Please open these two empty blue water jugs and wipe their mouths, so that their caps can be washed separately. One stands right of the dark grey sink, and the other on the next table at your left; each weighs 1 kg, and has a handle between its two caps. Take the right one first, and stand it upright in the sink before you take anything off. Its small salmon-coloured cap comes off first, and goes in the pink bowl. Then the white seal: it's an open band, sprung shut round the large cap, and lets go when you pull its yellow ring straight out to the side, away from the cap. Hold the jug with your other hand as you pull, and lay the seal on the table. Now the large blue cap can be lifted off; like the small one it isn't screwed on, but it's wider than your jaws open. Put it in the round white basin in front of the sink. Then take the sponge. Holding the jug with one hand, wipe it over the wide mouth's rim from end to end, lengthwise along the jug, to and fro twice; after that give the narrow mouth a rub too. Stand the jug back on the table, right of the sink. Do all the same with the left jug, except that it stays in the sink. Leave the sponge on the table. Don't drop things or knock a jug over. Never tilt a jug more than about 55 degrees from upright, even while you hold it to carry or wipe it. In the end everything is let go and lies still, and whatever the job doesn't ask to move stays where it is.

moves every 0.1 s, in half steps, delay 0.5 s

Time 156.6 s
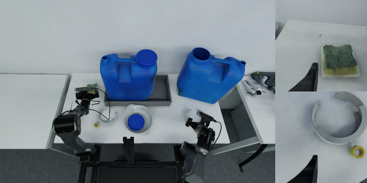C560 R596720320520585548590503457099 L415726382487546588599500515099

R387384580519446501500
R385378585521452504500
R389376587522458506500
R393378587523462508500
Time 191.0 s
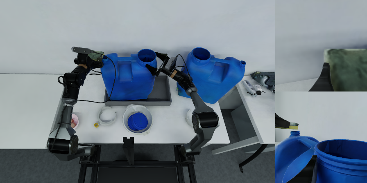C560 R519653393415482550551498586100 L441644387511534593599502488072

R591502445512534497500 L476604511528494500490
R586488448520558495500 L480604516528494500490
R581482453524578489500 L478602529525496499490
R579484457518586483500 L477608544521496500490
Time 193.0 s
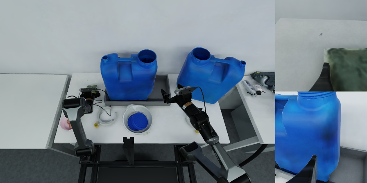C560 R546666353459529586591511540100 L412745396486537592599505514072

R505496501506500490500 L504490519509500499523
L504490519508500498523
L504488519509500499515
L503476521513500499500
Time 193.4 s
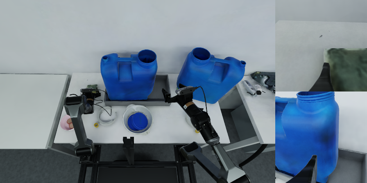C560 R548663353460527588592509539100 L412747399486532594599504514072

L504476519513500499500
L501478513512500500500
L502482508507500500500
L504482500
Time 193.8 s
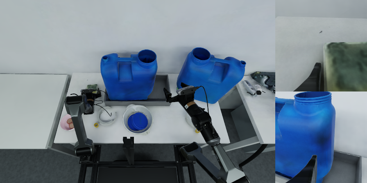C560 R549662353462526589592505538100 L412749399486533593599504514093

L505480493497500499500
L507456480492500498500
L508438465486500496500
L508432454482500497500
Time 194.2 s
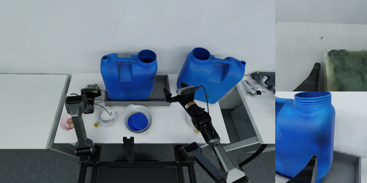C560 R549662353462526589592504538100 L411747401485529595599504514093

L508432449482500497500
L507452457485500497500
L505470465487500498500
L503490477490500499500
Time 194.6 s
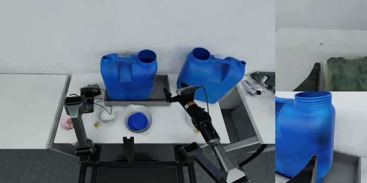C560 R549662353462526589592504538100 L412742400485529595599504515093

L502500483493500500500
L502506487
L502506487
L501504490
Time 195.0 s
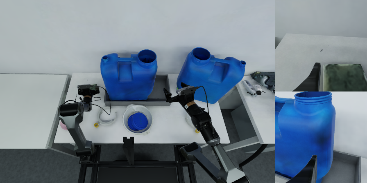C560 R549662353462526589592504538100 L412730395485534593599504515093

L501504490
L502504492
L501504495
hold
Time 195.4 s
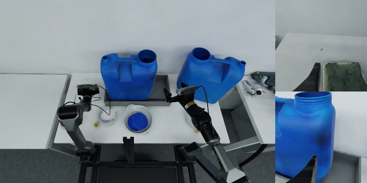C560 R549662353462526589592504538100 L413729394485536592599504515093

hold
hold
hold
hold
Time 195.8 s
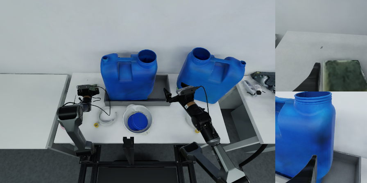C560 R549662353462526589592504538100 L413730392485537592599504515093

hold
hold
hold
hold
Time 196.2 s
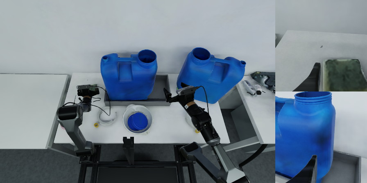C560 R549662353462526589592504538100 L413730392485538591599504515093

hold
hold
hold
hold
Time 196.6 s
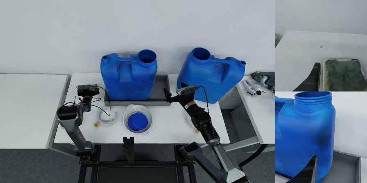C560 R549662353462526589592504538100 L413730392485538591599504515093

done
